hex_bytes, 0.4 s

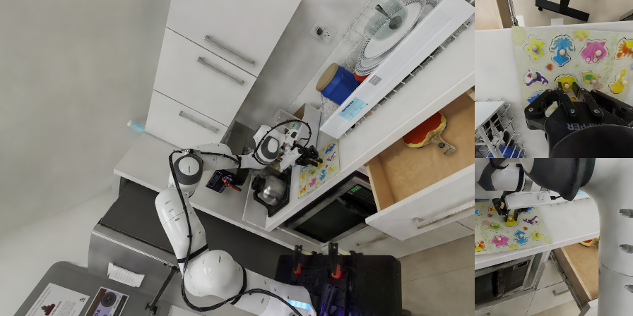R -193 545 1046, -1 100 0, -87 -1 49, 32. Camera 567, -32 16 93, 46 89 0

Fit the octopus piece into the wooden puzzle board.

7FF7FD7FB800800800FFD
